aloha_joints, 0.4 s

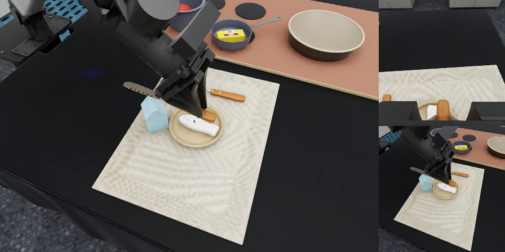R joints -18 146 143 -37 -14 -10, 622 -170 107, 78 0 -63, -2 -100 -1, 17. Camera 731 -447 468, -25 52 -82, 92 40 -2
[-0.317, 2.551, 2.488, -0.639, -0.241, -0.181, 0.23]

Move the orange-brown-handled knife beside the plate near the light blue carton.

[-0.418, 2.530, 2.475, -0.601, -0.303, -0.230, 0.00]
